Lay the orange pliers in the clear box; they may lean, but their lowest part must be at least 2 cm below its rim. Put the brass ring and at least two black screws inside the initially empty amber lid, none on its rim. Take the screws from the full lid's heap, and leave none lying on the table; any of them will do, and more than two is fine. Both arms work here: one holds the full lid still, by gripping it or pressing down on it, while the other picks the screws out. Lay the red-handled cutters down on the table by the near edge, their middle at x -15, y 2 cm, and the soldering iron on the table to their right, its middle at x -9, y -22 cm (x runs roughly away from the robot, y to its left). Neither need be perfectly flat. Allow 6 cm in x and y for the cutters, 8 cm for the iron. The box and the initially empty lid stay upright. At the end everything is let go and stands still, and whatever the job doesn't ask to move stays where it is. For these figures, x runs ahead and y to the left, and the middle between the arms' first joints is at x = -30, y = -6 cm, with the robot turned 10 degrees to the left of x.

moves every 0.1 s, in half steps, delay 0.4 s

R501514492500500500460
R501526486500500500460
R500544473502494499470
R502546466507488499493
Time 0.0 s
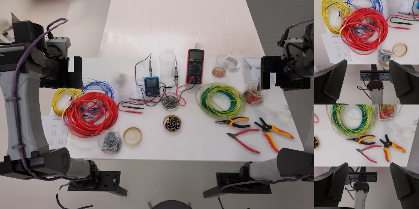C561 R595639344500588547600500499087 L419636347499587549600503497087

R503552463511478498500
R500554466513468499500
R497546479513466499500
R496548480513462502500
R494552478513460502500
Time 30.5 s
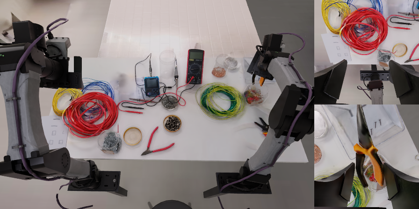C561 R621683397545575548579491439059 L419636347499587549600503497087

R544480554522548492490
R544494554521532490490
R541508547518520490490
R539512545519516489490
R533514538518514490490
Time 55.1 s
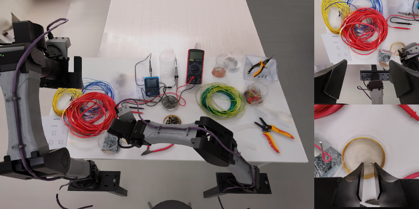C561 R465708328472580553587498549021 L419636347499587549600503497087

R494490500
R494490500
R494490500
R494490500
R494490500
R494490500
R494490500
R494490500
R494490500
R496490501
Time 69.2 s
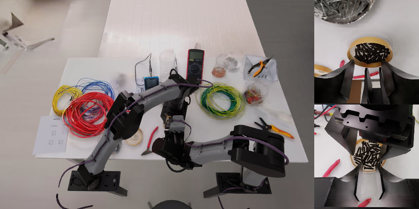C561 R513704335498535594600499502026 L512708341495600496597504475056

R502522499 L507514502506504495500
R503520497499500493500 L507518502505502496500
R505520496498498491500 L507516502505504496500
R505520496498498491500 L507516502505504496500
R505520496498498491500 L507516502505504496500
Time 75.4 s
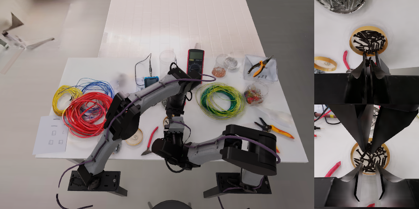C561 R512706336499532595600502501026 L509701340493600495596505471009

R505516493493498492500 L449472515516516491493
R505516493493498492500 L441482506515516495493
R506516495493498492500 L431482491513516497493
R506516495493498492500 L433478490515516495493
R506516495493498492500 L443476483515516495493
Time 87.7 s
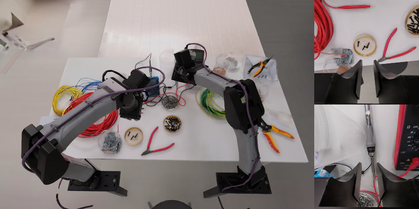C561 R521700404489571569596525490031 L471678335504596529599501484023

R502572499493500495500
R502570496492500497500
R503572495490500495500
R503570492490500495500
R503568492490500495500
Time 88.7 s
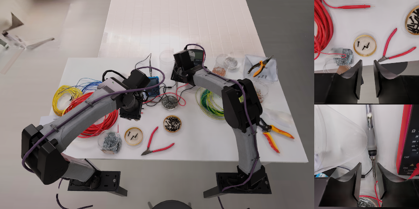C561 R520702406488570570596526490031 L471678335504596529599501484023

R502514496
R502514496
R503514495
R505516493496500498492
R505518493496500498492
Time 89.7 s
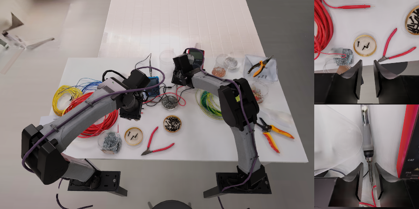C561 R521708406490572569597524490021 L471678335504596529599501484023

R505520488495500497491
R504520486493500498490
R504520486493498498490
R504508483493498498490
R506496482493500498490
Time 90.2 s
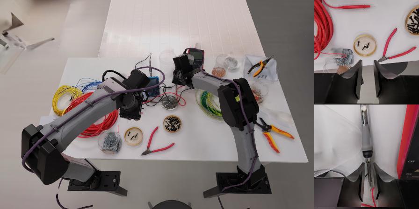C561 R521708406489571569596524490017 L471678335504596529599501484023

R507480481495500497490
R509464477495500497490
R509448474495500497490
R509432474493500498490
R510416472
R507402475
R503394482
R499386490505500503486
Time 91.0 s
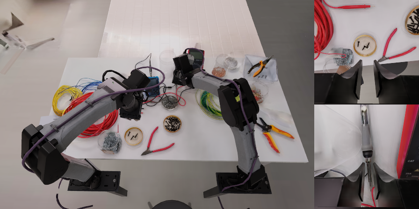C561 R521708405490572569597524490017 L471678335504596529599501484023

R494388500511500506487
R493392504514500507487
R492394509515500508490
R489396512516500510490
R491396514516500510490
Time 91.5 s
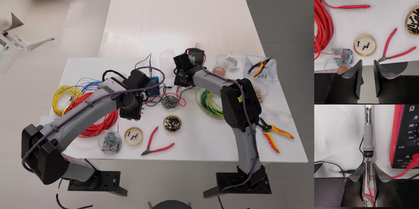C561 R524707400493578562598519488014 L471678335504596529599501484023

R489396512516500510490
R489400515516500510490
R490418516516500510490
R494448511511500506490
R497484503
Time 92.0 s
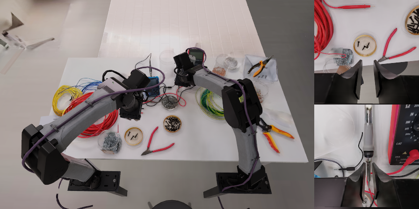C561 R524705399493579561598518488014 L471678335504596529599501484023

R498506501
R498510501
R498510501
R498510501
R500508500
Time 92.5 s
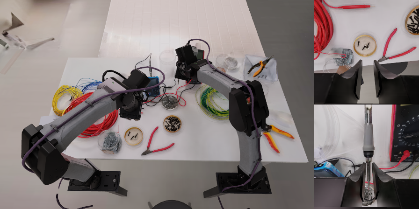C561 R523693401490573567597523489014 L471678335504596529599501484023

R500510500
R500508500
R500508500
R500508500
R500508500
R500508500
R500508500
R500508500
R500508500
R500508500
R500504484
R499498469
R500488442
R494462423
R489430417510502505490
R491414420515504505490
R499424435514508504490
R510440436511510501490
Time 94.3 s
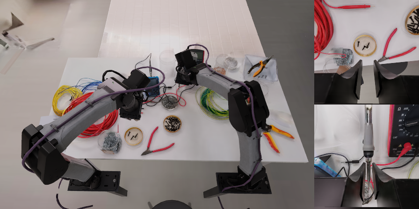C561 R524699393491578562598519490014 L471678335504596529599501484023

R518452429508510501490
R523460429507510499490
R529456427507506499490
R535456425507502499490
R539466435506502498490
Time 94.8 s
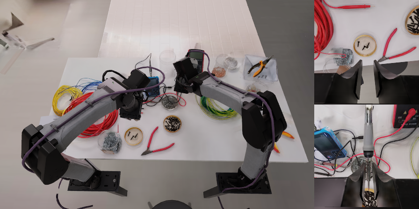C561 R521690378488576564597522492014 L471678335504596529599501484023

R541470438507488496490
R546476437506474495490
R553484430506460492490
R550478430509448495490
R556480436510444496490
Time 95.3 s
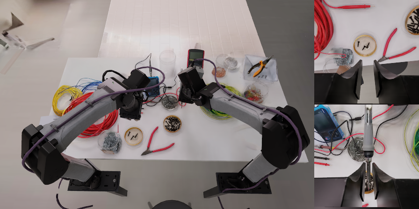C561 R524686365486574565597524494014 L471678335504596529599501484023

R557484437510440496490
R534486457507452496490
R532490454507450496490
R539498445506446495490
R538502449505458496490
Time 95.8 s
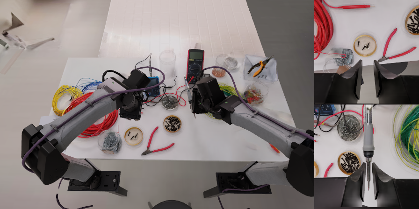C561 R536686352474574562597520516014 L471678335504596529599501484023

R542500442503454495490
R544504432500446494490
R538508438498454494490
R542510429498452494490
R542512421498444494490
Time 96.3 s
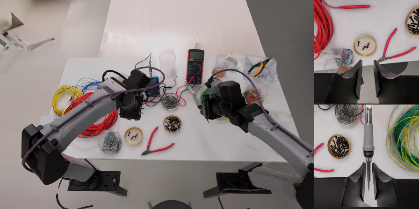C561 R545684345460571557589518541014 L471678335504596529599501484023

R535512427497454497490
R538512422497450497490
R536512413496442498490
R528512423494452500490
R529508417496446501490
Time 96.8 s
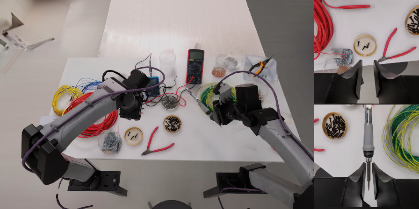C561 R557685338451572549579513560014 L471678335504596529599501484023

R530504413498440501490
R524498427497452503490
R516498430498450504490
R510498433500444506490
R513502436498448507490
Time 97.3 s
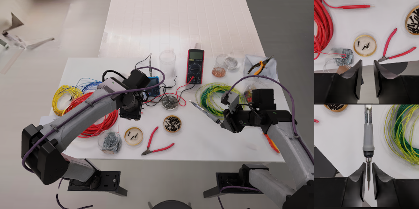C561 R567688329444575536563510577014 L471678335504596529599501484023

R506504439497452508490
R495512446498462510490
R494520450496476511490
R489532454495484512490
R482544452491490514490
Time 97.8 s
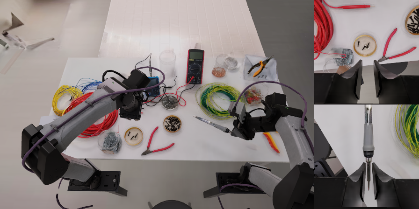C561 R574692322441577523545508589014 L471678335504596529599501484023

R479532463492492512490
R481526475496496511490
R481522482496498511490
R480524480494498511490
R480522480492498512490
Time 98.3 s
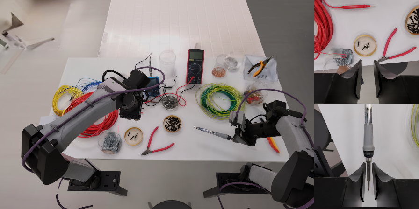C561 R576700317438577515533508594014 L471678335504596529599501484023

R480512480494498511490
R479510479494498511490
R478510477494498511490
R478512474492498512490
R476514473491500514490
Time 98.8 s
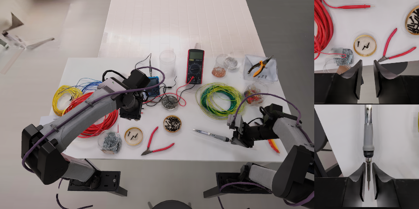C561 R576705318439577516533506594014 L471678335504596529599501484023

R478510474491500514490
R478504474492498512490
R478498474492498512490
R476496473491498514490
R475496471489498512490
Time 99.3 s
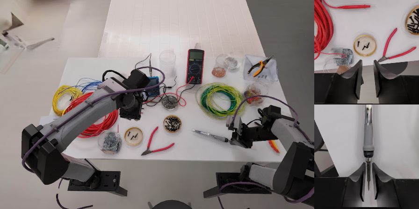C561 R576708318439577517533505594014 L471678335504596529599501484023

R475496471489498512490
R476494473489500512490
R482494476491500511490
R484494479491500508490
R490494482494500505490
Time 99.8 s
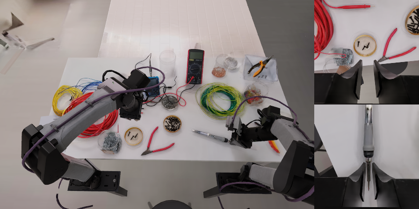C561 R576709318438577517533505594014 L471678335504596529599501484023

R495496488
R498498494
hold
hold
hold
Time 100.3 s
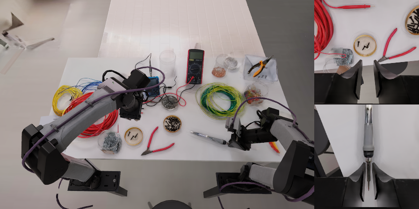C561 R574708316435574514532510594014 L471678335504596529599501484023

hold
hold
hold
R501504502
R501508502
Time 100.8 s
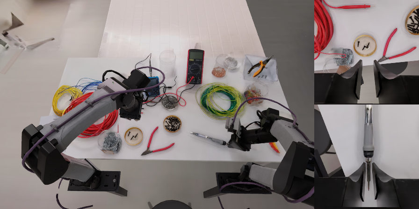C561 R573708315434574514532511594014 L471678335504596529599501484023

R503510503
R504510505
R505508509502500499514
R505508509503500497512
R505506512503500497523
R506506510503500497513
R509490511503500497508
R509474511
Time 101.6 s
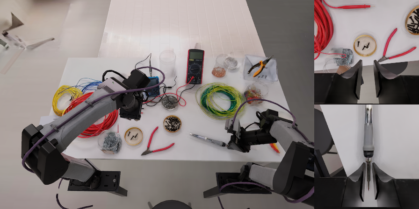C561 R573708314434574513532512594019 L471678335504596529599501484023

R512444508
R515418508
R518394503
R516384491
R511392482498498501500
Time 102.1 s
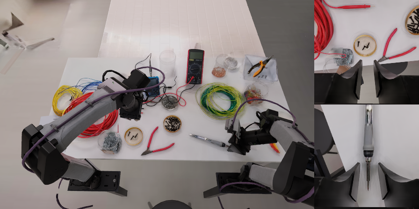C561 R573706314434574513532512594037 L471678335504596529599501484023

R507402478498498501500
R503430476494498502500
R501448480489496502500
R501468486490498501500
R502480490492498499500
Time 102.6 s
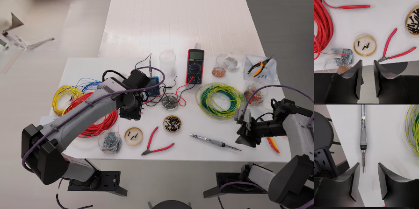C561 R577688317435574518533506594037 L471678335504596529599501484023

R503490492493498498500
R506490498
R507492499
R508492501
R507494499
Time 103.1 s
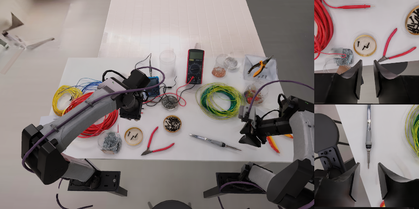C561 R576681314434573515532509594037 L471678335504596529599501484023

R506498498
R505502496
R504502499
hold
hold
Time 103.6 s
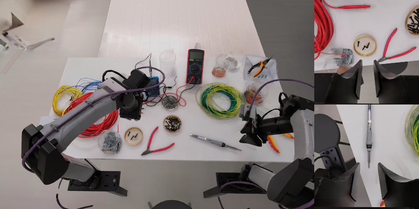C561 R577680314434574514532510594037 L471678335504596529599501484023

hold
hold
hold
hold
hold
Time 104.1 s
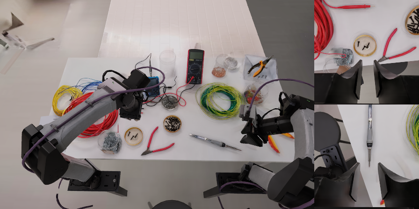C561 R577680314435574513532511594037 L471678335504596529599501484023

hold
hold
hold
hold
hold
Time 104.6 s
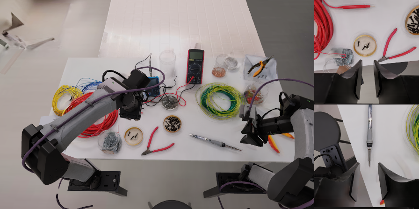C561 R577680314435575513532511594037 L471678335504596529599501484023

hold
hold
hold
hold
hold
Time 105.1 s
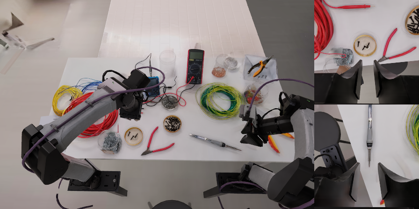C561 R577680314435575513532511594037 L471678335504596529599501484023

done
